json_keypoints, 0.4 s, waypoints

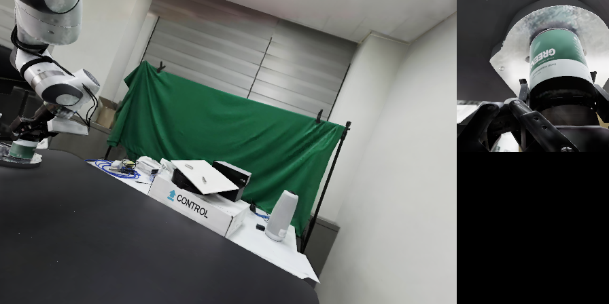R 657 472 94, -1 50 -87, -100 -2 0, 65. Camera 88 -362 348, 98 20 -3, 20 -91 37
{"arm": {"points": [658.1, 411.9, 198.4, 699.6, 472.4, 94.4, 615.0, 470.9, 94.2]}}

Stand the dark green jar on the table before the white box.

{"arm": {"points": [661.7, 396.9, 243.5, 698.5, 457.3, 139.4, 622.8, 455.9, 139.3]}}
